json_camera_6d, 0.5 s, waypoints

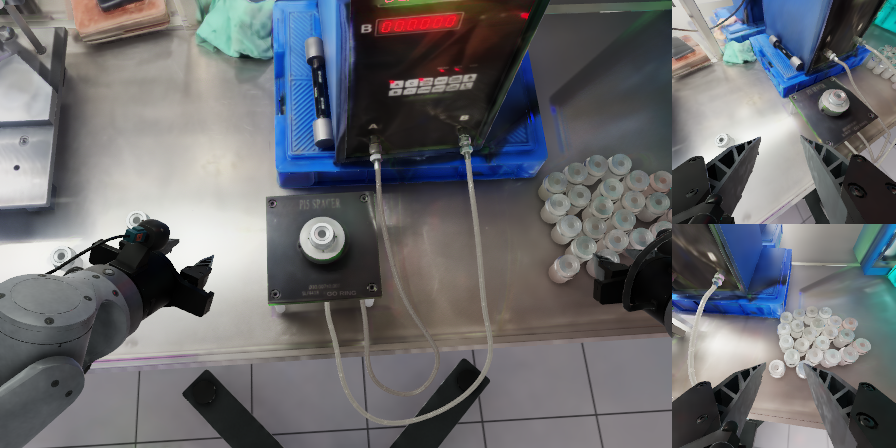R 350 40 777, -12 -32 94, 99 -13 9, 43. L -173 38 738, 28 -26 92, 90 40 -16, 46. Camera 879, 0 -35 -94
{"right": {"position": [0.350, 0.040, 0.777], "rotation": [-0.090, -0.940, -0.330, 0.988, -0.125, 0.086], "gripper": 0.043}, "left": {"position": [-0.173, 0.038, 0.738], "rotation": [0.324, -0.880, -0.348, 0.905, 0.396, -0.158], "gripper": 0.046}}

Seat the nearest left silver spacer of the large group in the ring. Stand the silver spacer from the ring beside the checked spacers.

{"right": {"position": [0.327, 0.048, 0.837], "rotation": [0.042, -0.989, -0.145, 0.999, 0.045, -0.018], "gripper": 0.042}, "left": {"position": [-0.020, 0.004, 0.769], "rotation": [0.438, -0.879, -0.190, 0.866, 0.469, -0.175], "gripper": 0.046}}
